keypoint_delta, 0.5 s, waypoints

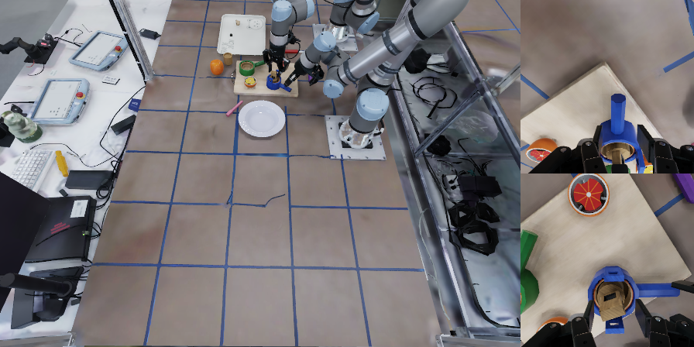R 101 901 1063, 0 100 0, 81 0 -59, 49. L 170 914 1014, -35 90 25, -59 0 -81, 41. Camera 1000, 3 88 48, 100 -3 0

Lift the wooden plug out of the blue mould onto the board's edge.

R500504500539499471460499528 L500500500497500496502500504
